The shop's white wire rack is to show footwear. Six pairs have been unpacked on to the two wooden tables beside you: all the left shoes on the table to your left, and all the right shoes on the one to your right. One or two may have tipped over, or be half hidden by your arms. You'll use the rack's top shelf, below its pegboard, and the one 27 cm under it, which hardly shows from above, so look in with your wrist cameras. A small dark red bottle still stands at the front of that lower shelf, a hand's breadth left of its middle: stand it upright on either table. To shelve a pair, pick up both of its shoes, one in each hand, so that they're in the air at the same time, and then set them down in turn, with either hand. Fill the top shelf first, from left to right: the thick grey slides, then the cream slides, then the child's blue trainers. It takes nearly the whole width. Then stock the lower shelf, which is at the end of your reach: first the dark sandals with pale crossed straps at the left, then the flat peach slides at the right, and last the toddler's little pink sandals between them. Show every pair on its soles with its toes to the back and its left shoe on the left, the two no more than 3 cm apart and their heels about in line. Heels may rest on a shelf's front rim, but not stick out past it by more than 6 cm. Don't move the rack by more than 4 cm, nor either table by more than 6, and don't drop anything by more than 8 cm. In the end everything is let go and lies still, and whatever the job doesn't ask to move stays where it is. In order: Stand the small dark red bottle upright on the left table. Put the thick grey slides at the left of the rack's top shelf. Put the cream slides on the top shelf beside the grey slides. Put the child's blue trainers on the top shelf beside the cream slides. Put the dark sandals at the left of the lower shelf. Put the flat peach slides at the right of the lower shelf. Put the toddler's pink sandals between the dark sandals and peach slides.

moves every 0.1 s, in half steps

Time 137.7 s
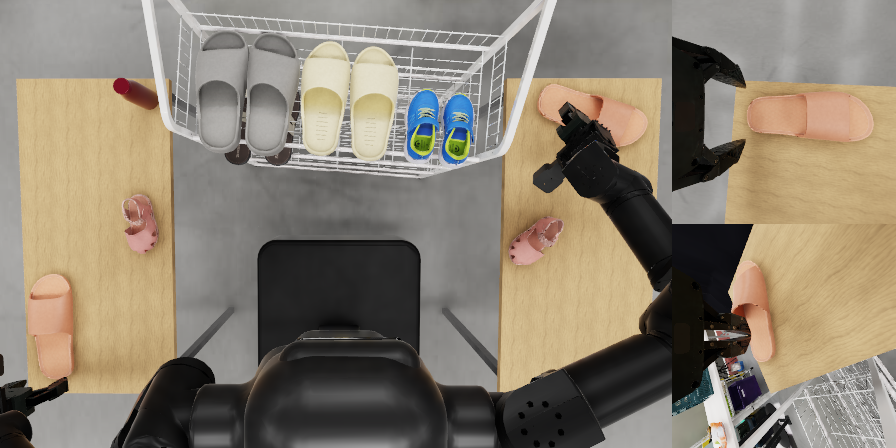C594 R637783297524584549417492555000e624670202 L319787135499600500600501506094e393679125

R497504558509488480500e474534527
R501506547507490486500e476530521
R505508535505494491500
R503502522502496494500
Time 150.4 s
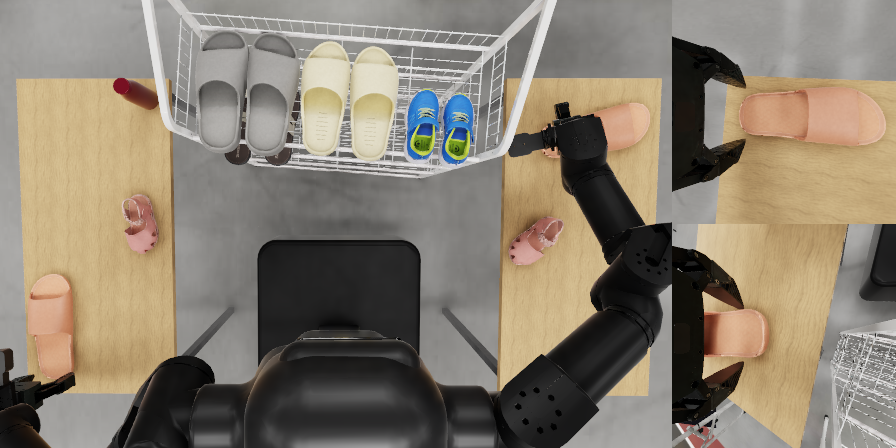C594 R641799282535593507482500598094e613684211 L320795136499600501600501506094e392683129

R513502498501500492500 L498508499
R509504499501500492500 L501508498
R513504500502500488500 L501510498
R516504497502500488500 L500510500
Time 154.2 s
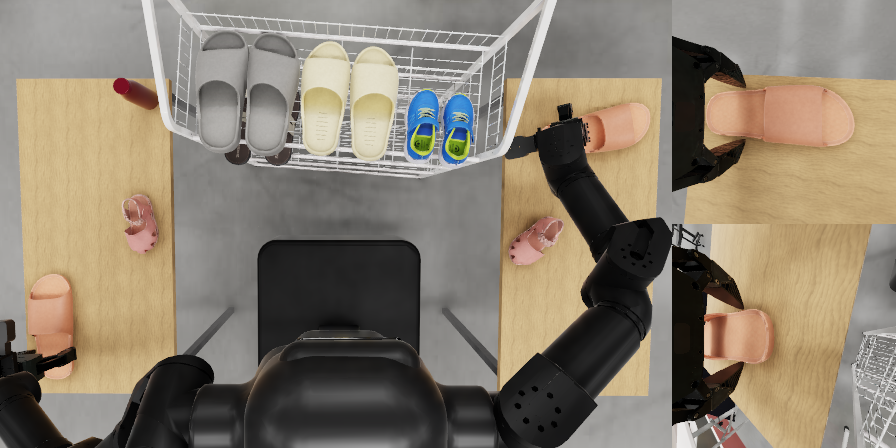C594 R647799282549587509482500598093e611687211 L319798151500600500600500506092e390687135

R499494502502500501475 L499500508501500498476
R497498501502500501479 L500502500500500500481
R500500500500500500484 L501504498499500502488
R500500500500500500485 L501504498500500500489
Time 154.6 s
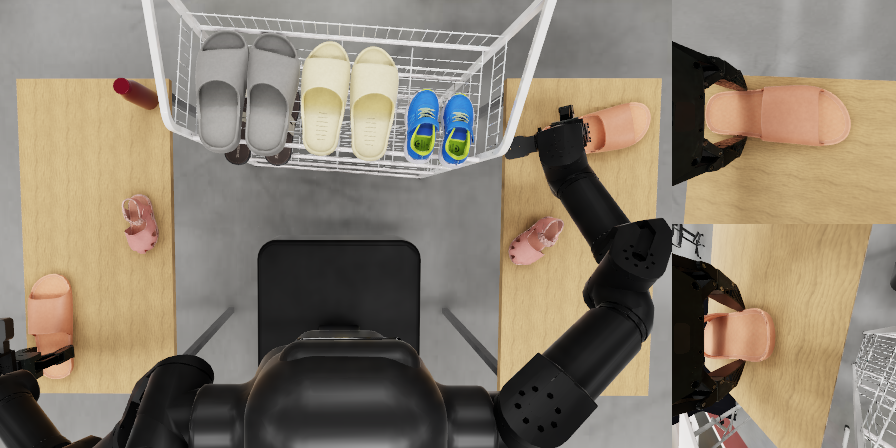C594 R646799282549587509482500598086e611686211 L319798152500600501600500506082e389686135

R500500500500500500485 L503502499500500500489
R500484500 L503488499
R500470500 L503472499
R502454505 L500458500
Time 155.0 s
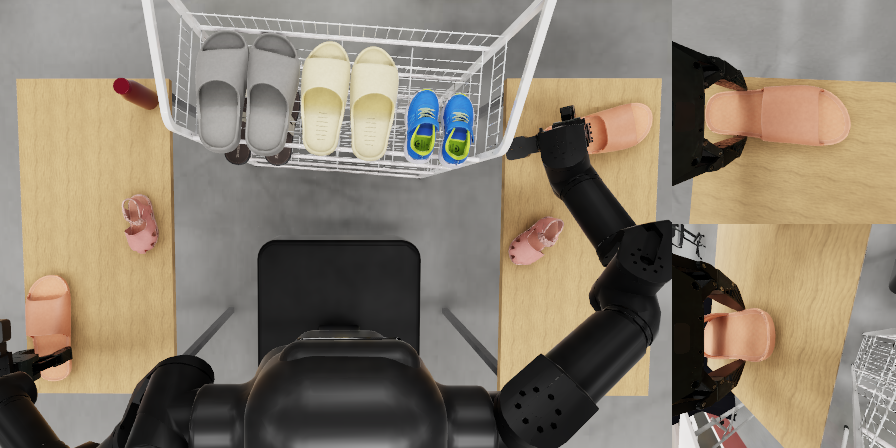C594 R646795282549587509482501598086e614684210 L319794152500600500600500506082e390684133

R500448506 L499454502
R500448506 L502452501
R500448506 L502452501
R500468506 L502472501
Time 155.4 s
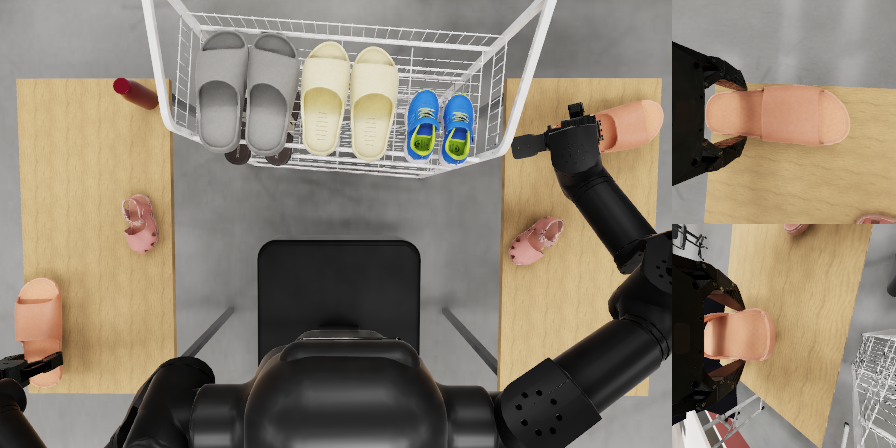C594 R646786282549587509482500598086e618679207 L319785152500600500600500506082e390680129

R500486506 L500492500
R501496503
R503496503
R506496502
R506496502
R504496501
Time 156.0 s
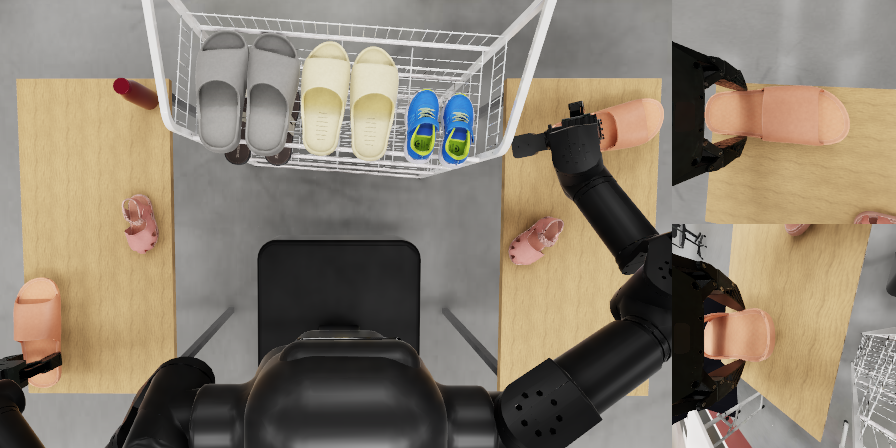C594 R646786282549587509481500598086e619678207 L319784152500600500600500506082e390679128

R504496501
hold
hold
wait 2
R499504478499488496490 L524504504503500499490
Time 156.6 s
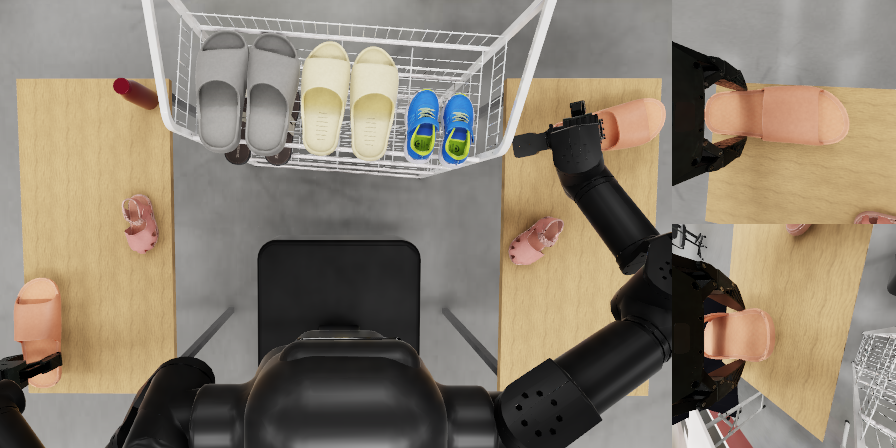C594 R647785282549586511480499598086e619678206 L320784152500600501600500506082e391679127

R496508456496476492490 L548510508506502496490
R478518433490474492490 L563510513506504494490
R463518436491474490490 L563506519506506496490
R450516443492476493490 L564504522506506496490
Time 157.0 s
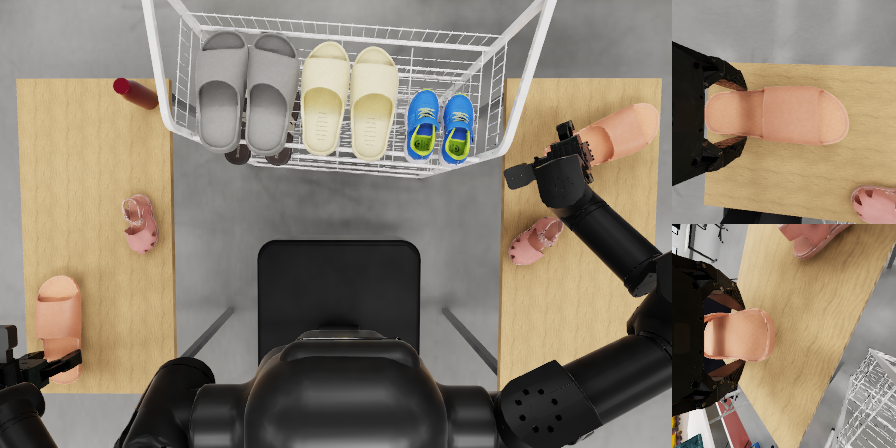C594 R643786272553583516463506593086e624676199 L332786154504600505600496504082e397680121

R445514443491480495490 L566504523508506496490
R441508450494484494490 L569502521508506496490
R438508453493486496490 L570502518506504496490
R438508453492486497490 L567500521506504496490
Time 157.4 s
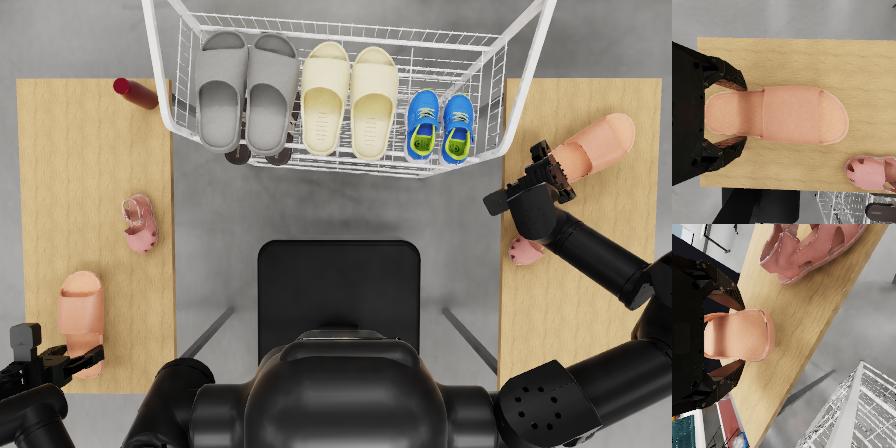C594 R633787263555581519454511588086e625676196 L344787156507599509600493501082e404679116

R442504455495486496490 L569500521506504496490
R440506454497488497490 L569498521506504496490
R438506453496488499490 L569496521506502496490
R436506453496486499490 L569496521507502498490
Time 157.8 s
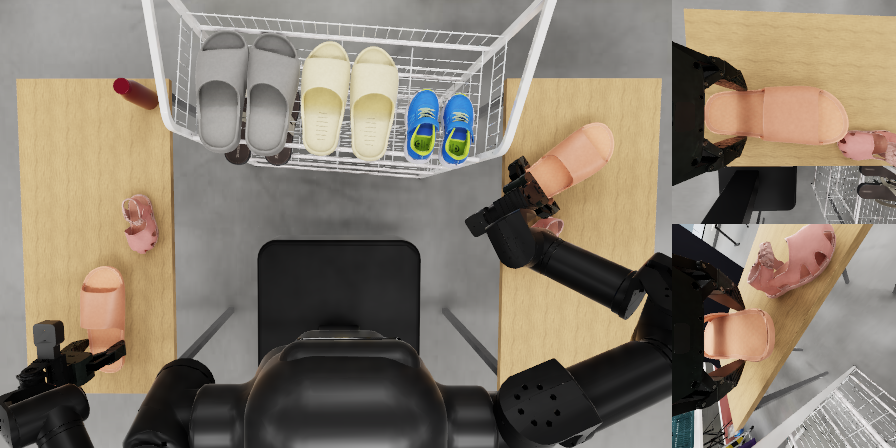C594 R621786255557579523446515583086e625678194 L360786160510599513599490499082e412678111

R438506451496488501490 L568496523508502496490
R439508450496488501490 L569496521506502496490e517480482
R440506452497488501490e498520482 L568494523505502498490e512474485
R438508445495488502490e496520480 L569494520504502495490
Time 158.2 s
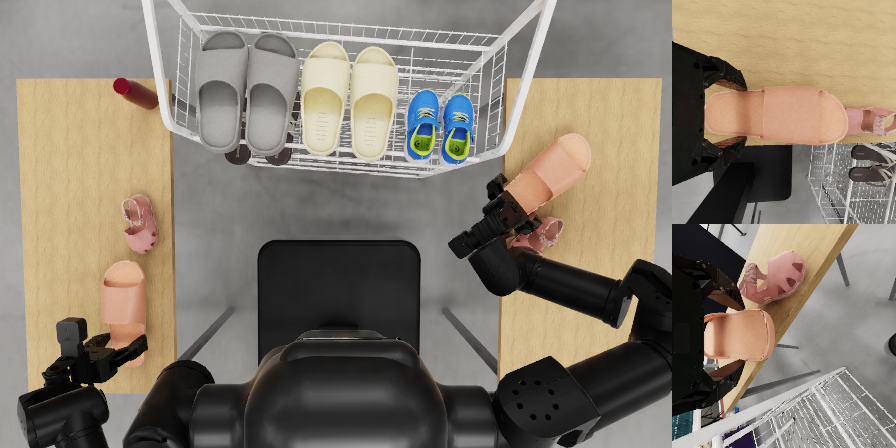C594 R610787245555579527439516578086e624681192 L374785164513598517599487498082e417675107

R443506445495488502490 L571496522504500495490
R442504448497488503490 L568496523503500497490
R443504445497488503490 L569496526504500495490e510484491
R445506443497488503490 L567496525504500495490e503480492
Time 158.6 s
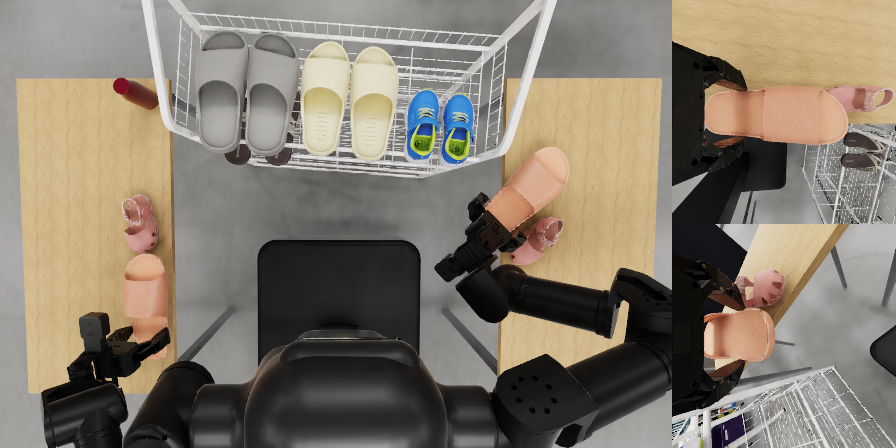C594 R600786236552580531433516572086e624683190 L387785169516597520599484499082e421674105

R446506441496490505490 L566498523503502497490
R446506441496490507490 L569502526504500495490
R445506443496488505490 L569504526504498495490
R445508443494488504490 L568508530504498495490e496496499
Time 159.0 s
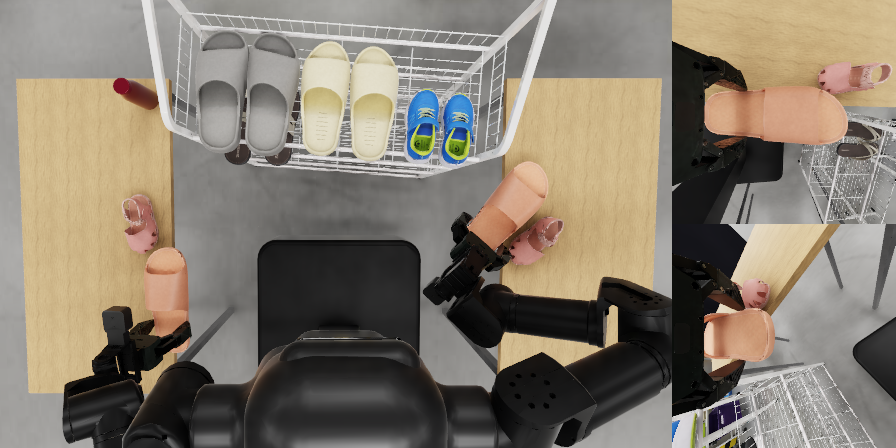C594 R590787226548581534427515566086e622687188 L401785173518596522598481500082e425674104

R445510443494488506490 L568514530504498493490e487494502
R444512447496488507490 L561520525504500495490
R442514446495488509490 L562526528504498495490
R442520455493486508490e488526481 L562528530504496495490
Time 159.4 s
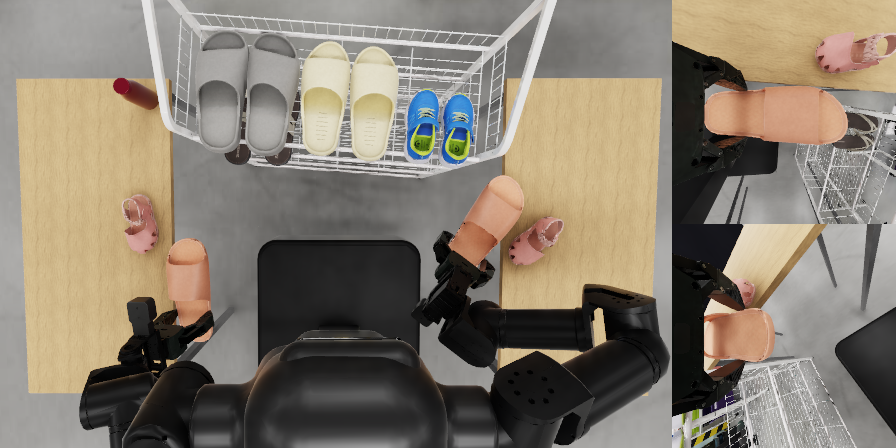C594 R580788217542584535421514560086e620690187 L412789177521595525598478502082e425676104

R442526459493484508490e486526480 L559530531503494497490e490520511
R439532475496480507490 L557532530501494496490e481518512
R442538484496478505490 L555534525501498496490
R444540504498476506490 L556536528501496496490
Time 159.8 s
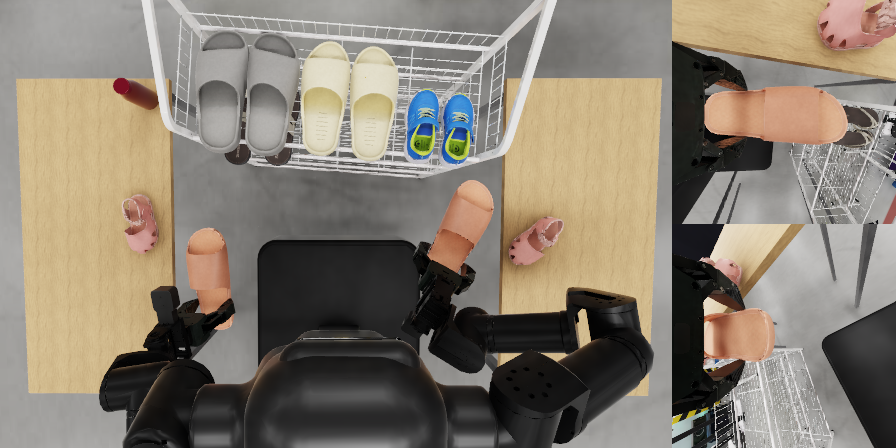C594 R567795213531587538412511547086e616696186 L424797184522594527597476506082e424682107

R449540514499474504490 L557536530
R455538531501476503490 L555534530501496496490e489530520
R461538540504478501490 L557534530501494496490e483526519
R471536549504482501490 L552534526
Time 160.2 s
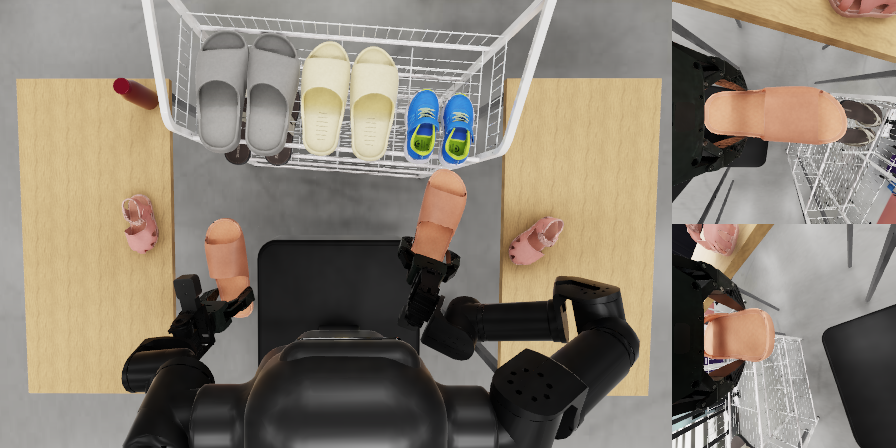C594 R558803220522587544405508531086e612700189 L435804189522593528596475509082e425689111

R476534551504486501490e482514511 L560532529501496496490
R482532559506488500490e482514509 L557532530499494497490
R485534556504488499490 L557532530499496497490e495536528
R489532557503490499490 L558528535501496498490e483532530
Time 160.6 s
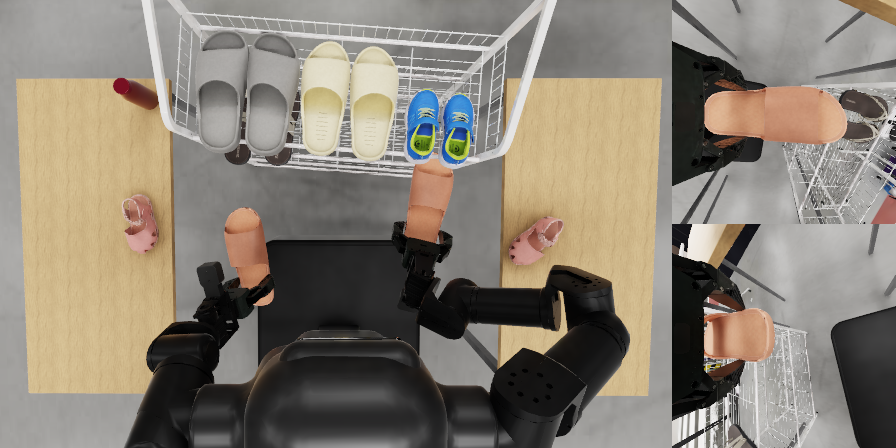C594 R555810231518586549403507523086e609702192 L447811196522593529595473514082e428697115

R493528563504492499490 L554530529498496499490
R495528564504494501490 L561528531499496496490
R500530561502496501490 L560526533499496496490e508536532
R501528564503496499490 L557524532497496497490e500534536
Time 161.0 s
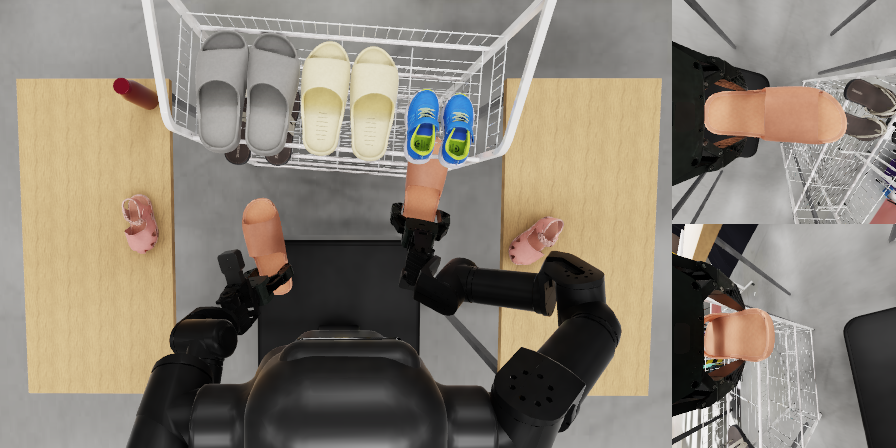C594 R554816244515585551402506519086e605703197 L458817202523593528594471518082e430704121

R504528563503496499490 L556524534499496497490
R506530561 L558522535499496497490
R508528562499498502490 L563520532497496497490e510532537
R508528562 L560518535497494497490e502532543
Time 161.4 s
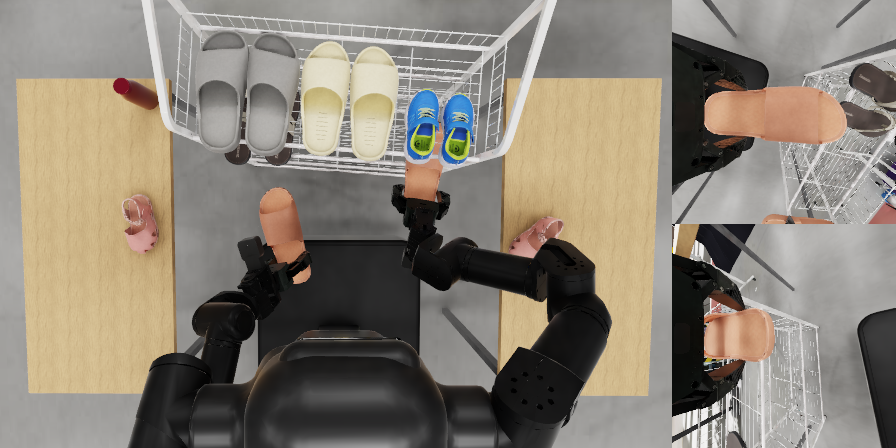C594 R556822256514585551402506517086e601705201 L470821208524593528593470522082e434711129

R512528563499498502490e477510511 L556518534497496497490
R509532560e475512511 L560516535497496497490
R517536556497502503490 L562512536497494497490
R514540551496500507490 L562512534495494496490e510526546
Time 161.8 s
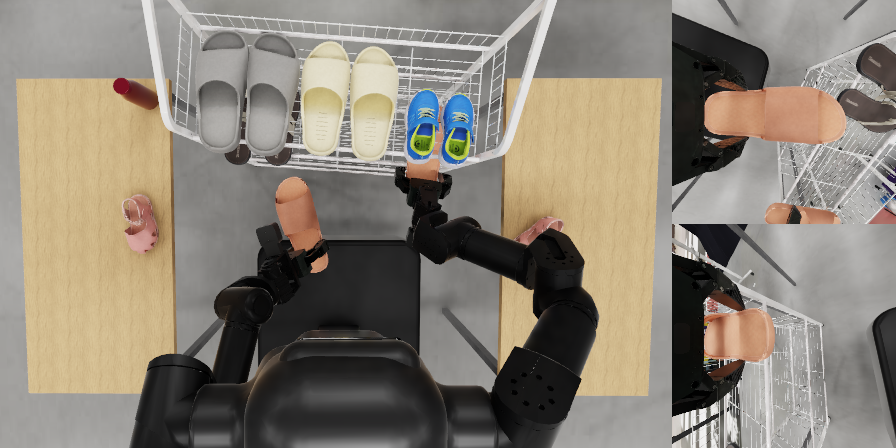C594 R557828267511586550401503516086e596707204 L480824214524593526591469527082e439716135

R519540555496502507490 L560512533495494496490e501526551
R518546546 L553512535496496499490
R513550542 L562508536495496496490
R511546529 L565504537494496494490e522520552
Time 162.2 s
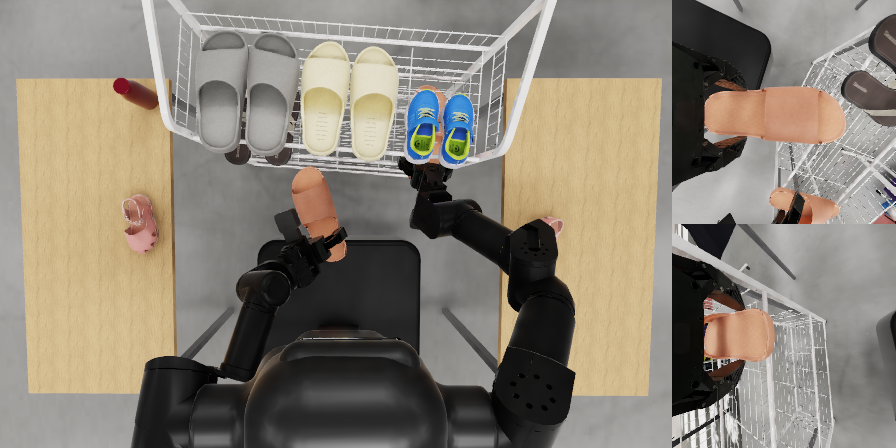C594 R560838278508587549401500516086e585710208 L495826222526594523588467533082e444721146

R514538520 L560504535493494496490e513518553
R512530515 L555504536494494498490
R507524511 L562502536494494498490
R503514503499500497514 L558500535494496498490
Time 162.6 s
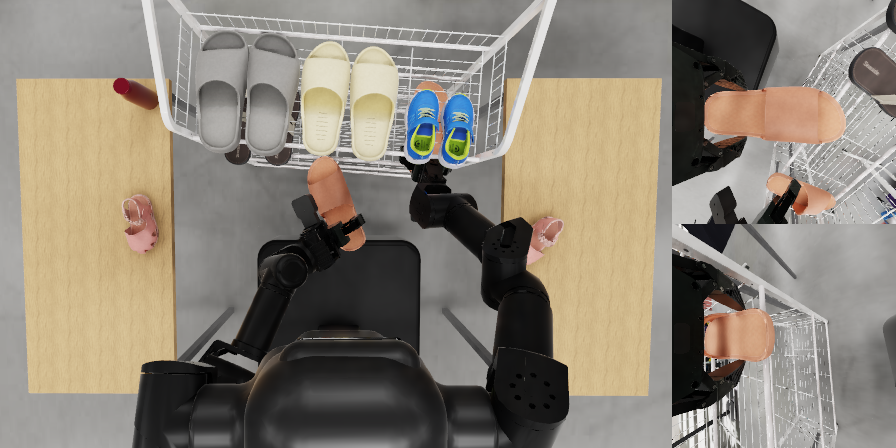C594 R562843282509587549401501516086e575713209 L507827229527594520586467540082e447724156

R503506497499500497510 L545500528494496500490
R498504495500500500508 L537498523
R496504494 L521498512
R494504494 L518498508498500499490
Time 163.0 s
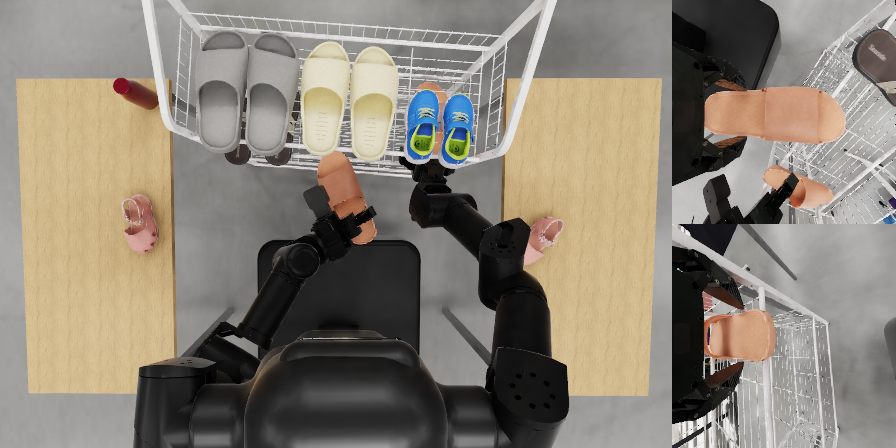C594 R563844282510587549401501517095e574714209 L513827233527595518585468542082e448725164

R493502496 L520500511496498501490e493504533
R495502496 L518498515497498501490e492504535
R497502497 L509500510
R497502497 L511500506499500502490
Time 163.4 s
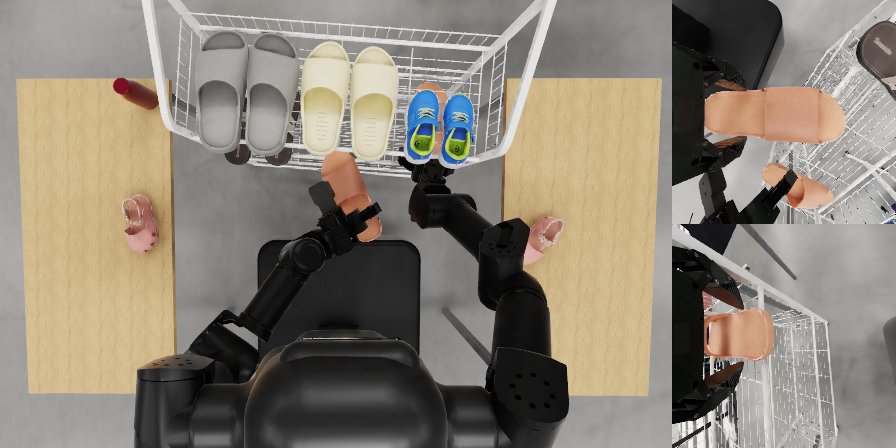C594 R562844281509587549401501517095e574714209 L516827235527595516584469545082e448726169

L514498509497498501490
L516496510e489502532
L511498510e483502532
L500502506
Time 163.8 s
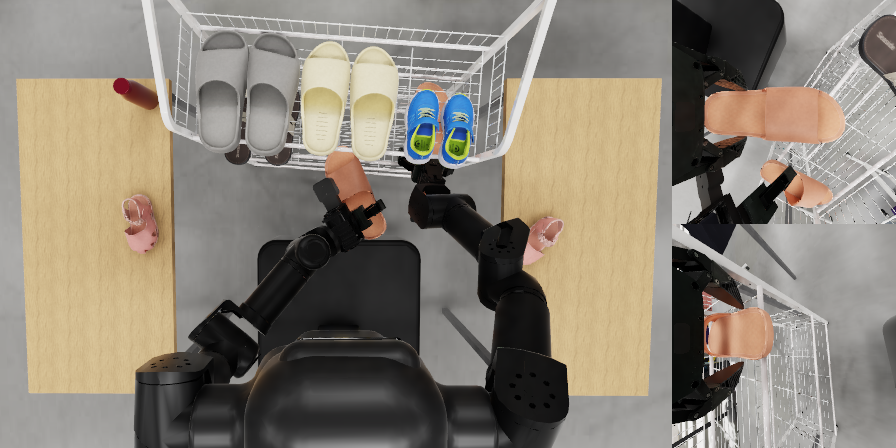C594 R562844281509587549401501517095e574714209 L519826236527595516583469546082e447726174

hold
hold
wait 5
R499484491
R498468482
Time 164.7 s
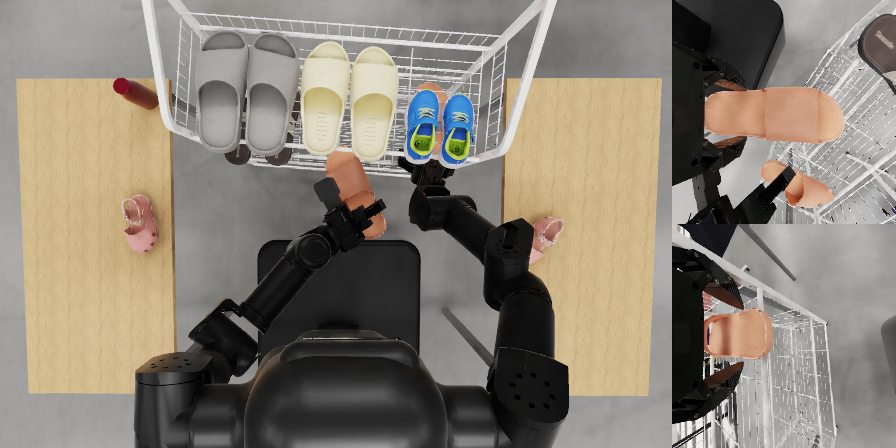C594 R562842279510587548402502517095e578712208 L519826237526595516584470546082e447726174

R493452477
R482442473
R474446464503488499500
R472454459506480494500
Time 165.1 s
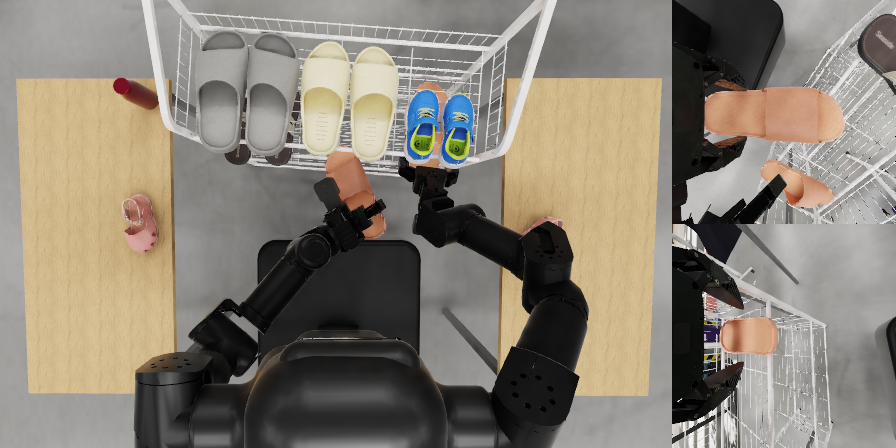C594 R561832273510586550401504512095e593707206 L519826237526595516584470545082e447726174

R480462447506478494500
R488464443506480494500
R497468440504482493500
R492470438504482495500
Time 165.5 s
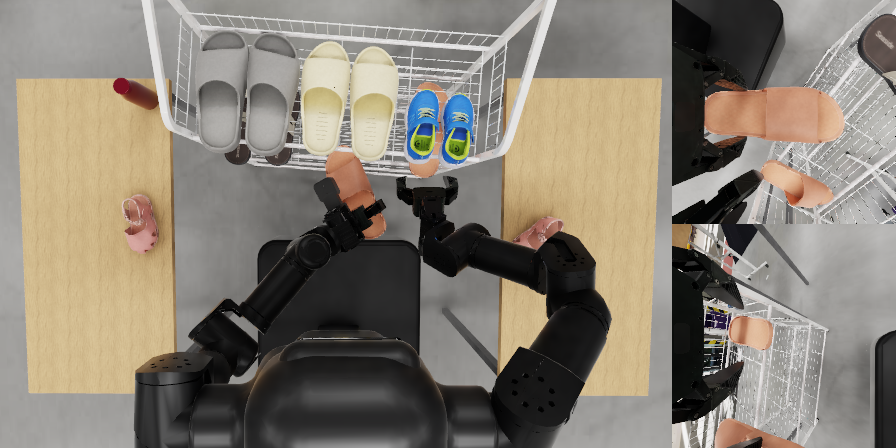C594 R559825264507583555400509500095e601704203 L519826237526595516584470545082e447726174

R494472437504482495500
R490472435502482494500
R483472437502484494500
R476474441503484497500
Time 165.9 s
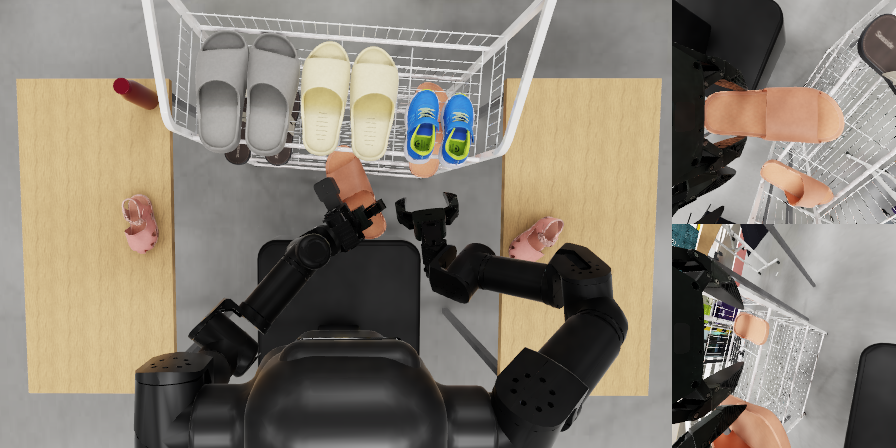C594 R557820251504581558402514487095e607701199 L519826237526595516584470545082e447726174

R466478444503484497500e512500477
R464480445503486497500e507504479
R455482451503488499500
R453484452503488499500
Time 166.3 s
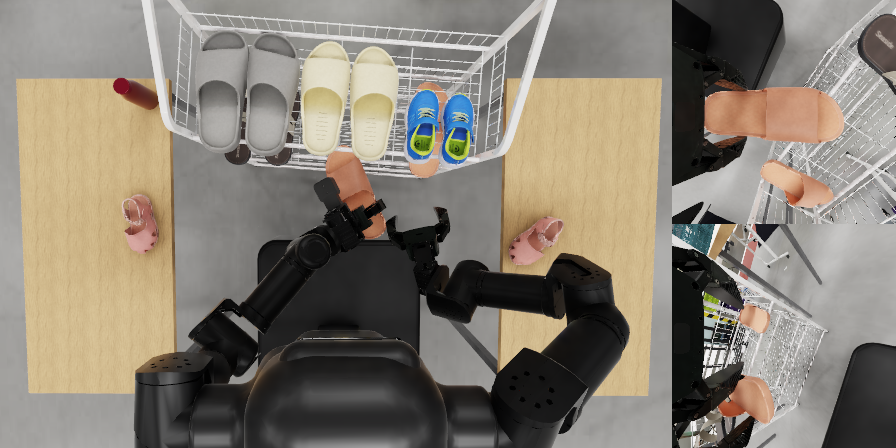C594 R549815240499579562404517477095e608702196 L519826237526595516584470545082e447726174

R447492452501486496500
R447500452502486494500
R448506455502484494500
R450512453503484492500
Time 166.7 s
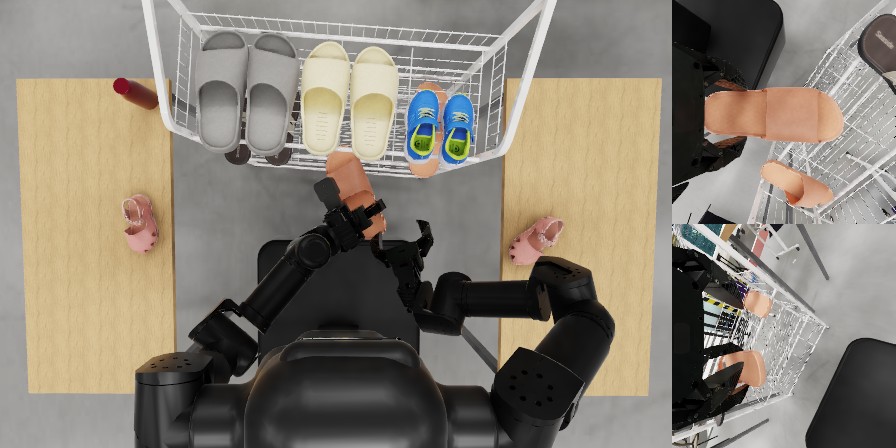C594 R538815230496578563408522467095e603706196 L519826237526595516584470545082e447726174

R459516460503486491500
R464518464501488492500
R475514475500490494500
R486508487501494496500
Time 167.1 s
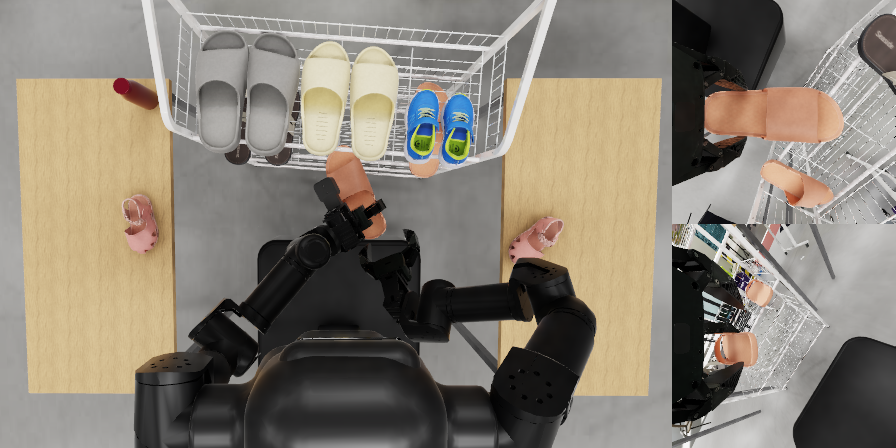C594 R530818224494577563412526460095e597710195 L519826237526595516584470545082e447726174

R491506489501494496500
R489508488501494496500
R487508487501494496500e489512488
R489508490501496496500
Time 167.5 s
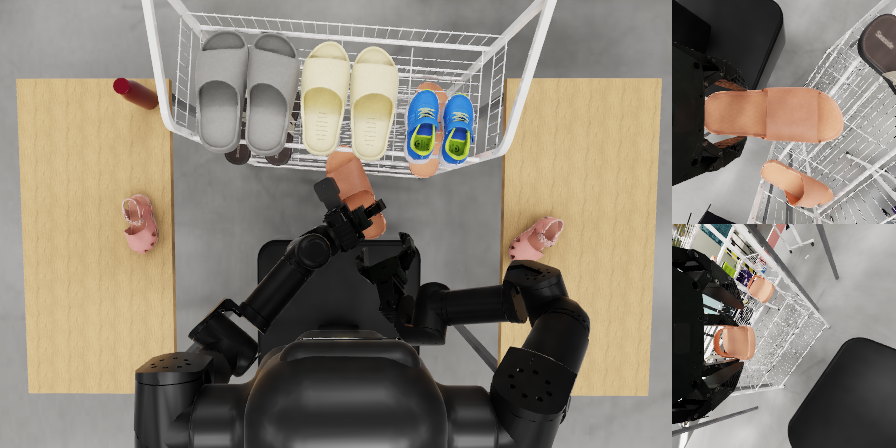C594 R528819221494577564414529457095e595712194 L519826237526595516584470545082e447726174

R492506491501498496500
R489504494501496496500
R492506493
R492506493501496498500
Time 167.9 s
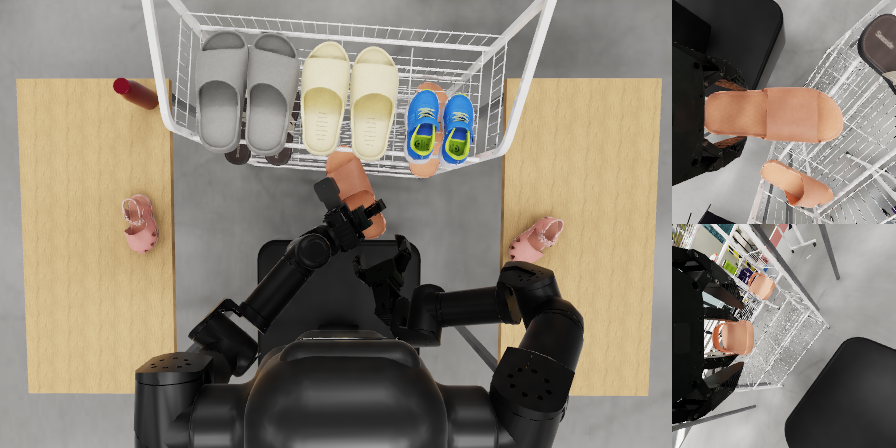C594 R526820220494577564416530456095e593713194 L519826237526595516584470545082e447726174

R498504495
hold
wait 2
R493508514495502496500
R487516527488506492500
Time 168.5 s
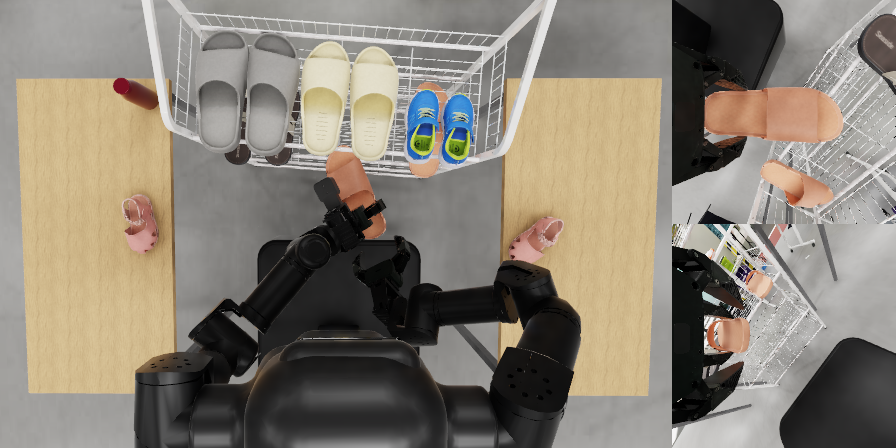C594 R526823220496579561417531454095e591714194 L519826237526595516584470545082e447726174

R481520542495504496500
R490528541
R506520521
R500512519
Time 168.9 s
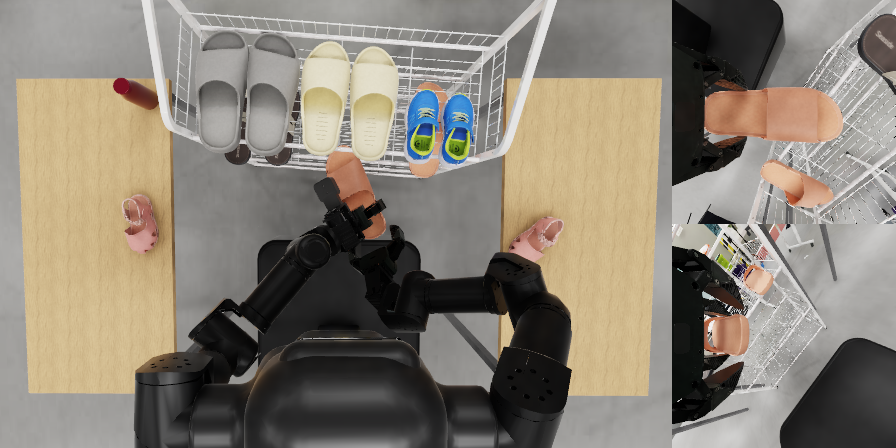C594 R524827226498580560417532454095e587715196 L519826237526595516584470545082e447726174

R495514521
R495510520
R495504520
R491502520
